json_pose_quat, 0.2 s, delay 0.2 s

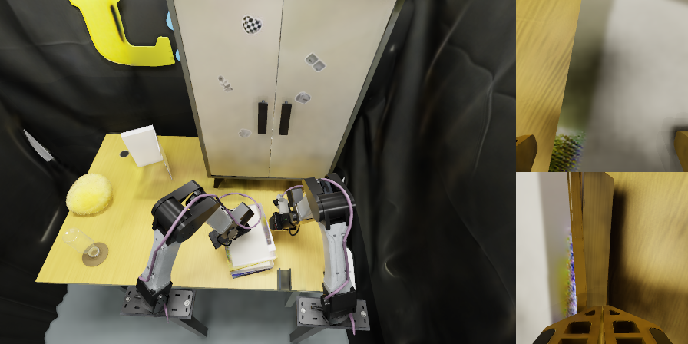R 328 -80 80, 14 57 -81, 26 -81 -52, 0. L 277 82 97, 33 7 -94, 53 -84 13, 94. Camera -140 -31 1123, 57 2 -82, 5 -100 2
{"right": {"position": [0.328, -0.080, 0.080], "rotation": [0.288, -0.946, -0.106, -0.106], "gripper": 0.000}, "left": {"position": [0.277, 0.082, 0.097], "rotation": [0.017, 0.943, 0.285, 0.171], "gripper": 0.094}}

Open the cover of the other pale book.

{"right": {"position": [0.327, -0.080, 0.081], "rotation": [0.290, -0.945, -0.107, -0.103]}, "left": {"position": [0.279, 0.079, 0.098]}}
